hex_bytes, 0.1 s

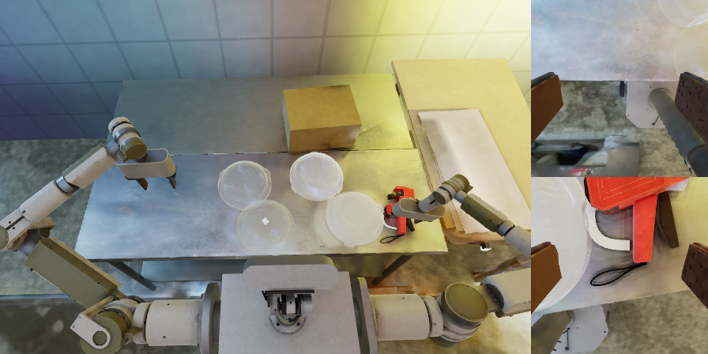R 520 1187 504, 1 98 19, 98 3 -19, 84. L -355 909 508, 1 100 3, 100 -1 4, 84. Camera 1317, -1 86 50, 100 2 0

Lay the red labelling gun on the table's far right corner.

7E085283D80481D810000800800800800800800000
